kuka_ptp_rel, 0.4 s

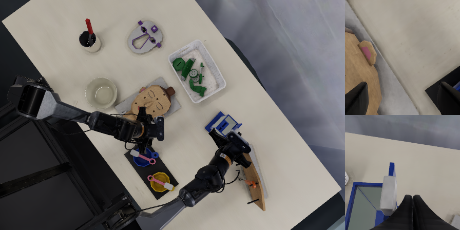R joints -2 107 -79 25 24 -33, 510 -286 206, 71 13 -69, 18 -98 1, 0. L joints -52 119 -95 5 56 -21, 281 -89 113, 24 -15 -96, -60 -80 -2, 60. Camera 348 -131 1175, 3 3 -100, 80 -60 0

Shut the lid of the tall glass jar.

R: PTP_REL {A1 6.68, A2 -1.20, A3 0.52, A4 -13.29, A5 -0.89, A6 17.22}
L: PTP_REL {A1 5.47, A2 1.88, A3 -2.73, A4 2.20, A5 0.52, A6 -7.04}
L: GRIP(60.4)
